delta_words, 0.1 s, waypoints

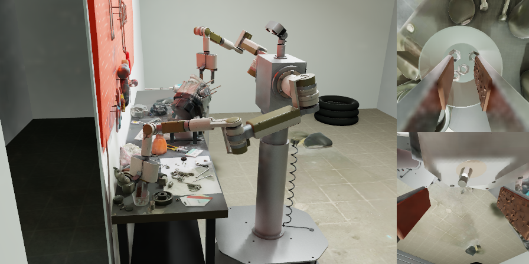R 53 507 2335, 2 100 2, -74 0 68, 84. L -254 833 1461, -14 97 -18, -78 0 63, 24. Camera 867, 0 34 94, 100 0 0

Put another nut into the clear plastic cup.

R right 0 tipaway 0 L right 2 up 20 away 3 tipaway 0 close 2
